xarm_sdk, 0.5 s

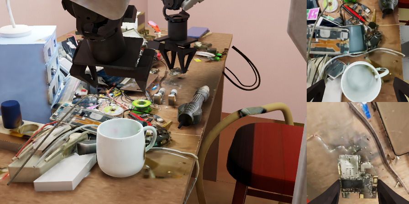R 445 -340 38, -3 -1 -100, 90 -44 -2, 47. L 415 162 171, 5 -53 -85, -100 -8 -1, 89. Camera 124 810 439, 30 -87 -40, -94 -33 0
right.set_servo_cartesian([445.0, -339.6, 37.8, -178.8, 1.1, 64.0])
right.set_gripper_position(447)
left.set_servo_cartesian([414.8, 162.4, 170.8, -179.2, -31.9, -85.7])
left.set_gripper_position(844)

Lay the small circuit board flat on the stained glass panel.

right.set_servo_cartesian([505.0, -283.6, 53.5, -180.5, -0.4, 85.1])
right.set_gripper_position(338)
left.set_servo_cartesian([414.9, 162.6, 170.8, -179.2, -31.8, -85.7])
